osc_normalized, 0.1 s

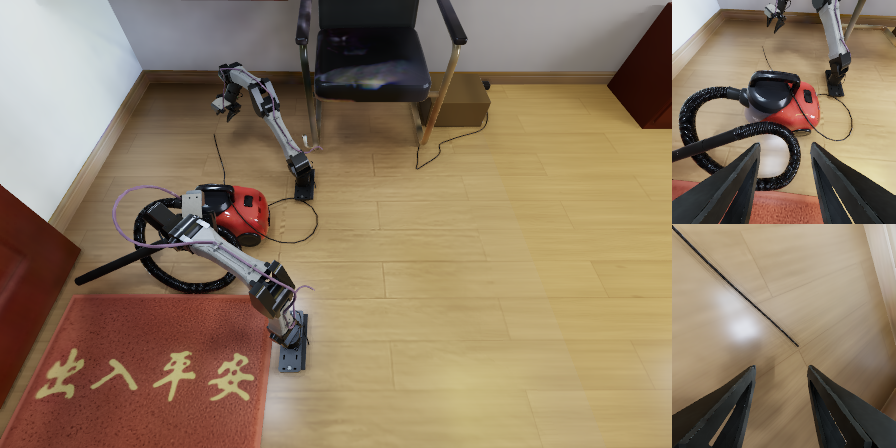R 393 -673 144, 51 22 -83, 81 -45 38, 52. L 250 74 341, 6 -80 -60, -100 -9 1, 50. Camera -146 661 1146, 0 -57 -82, -100 0 0

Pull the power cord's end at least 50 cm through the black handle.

[-0.001, -0.003, 0.003, -0.007, 0.000, 0.000, -0.18, 0.000, 0.000, 0.000, 0.000, 0.000, 0.000, -0.14]
